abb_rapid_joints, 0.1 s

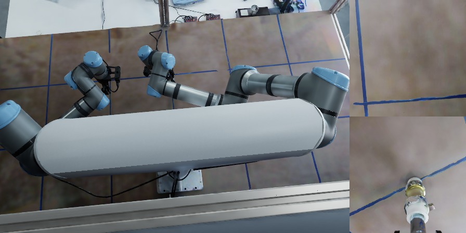R joints 32 -17 59 -124 112 -4, 458 -4 129, -24 -41 -88, 86 -52 0, 49. L joints -50 -107 -114 -83 -122 43, 465 354 189, 0 0 -100, -100 8 0, 75. Camera -161 26 1499, 30 -2 -95, -10 -99 -1
T_ROB_R: MoveAbsJ [32.1,-16.7,59.5,-123.5,112.2,-4.3], vmax, fine, tool0;
T_ROB_R: g_MoveTo 49.2;
T_ROB_L: MoveAbsJ [-50.2,-107.4,-114.4,-83.0,-122.4,43.3], vmax, fine, tool0;
T_ROB_L: g_MoveTo 74.8;

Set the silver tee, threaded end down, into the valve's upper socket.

T_ROB_R: MoveAbsJ [32.6,-16.6,62.1,-126.4,112.3,-4.9], vmax, fine, tool0;
T_ROB_R: g_MoveTo 59.8;
T_ROB_L: g_MoveTo 74.7;
